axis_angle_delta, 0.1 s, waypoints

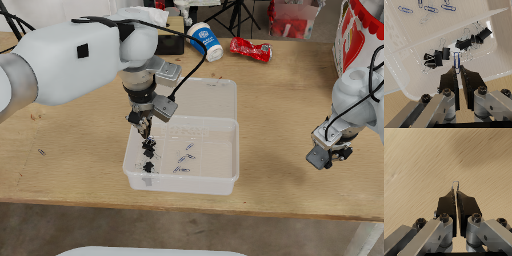R 612 -319 71, 26 -6 -96, 68 72 14, 6. L 627 107 125, 8 2 -100, -94 32 -7, 6. Camera 8 -15 865, 66 1 -75, 4 -100 1

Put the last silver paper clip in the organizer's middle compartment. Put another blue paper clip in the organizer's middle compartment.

right position: 0.1 1.2 0.6; rotation: 0.31 -0.14 -0.94 3.3; gripper: 0.0
left position: -0.4 -3.9 0.0; rotation: -0.38 0.67 0.64 2.3; gripper: 0.0
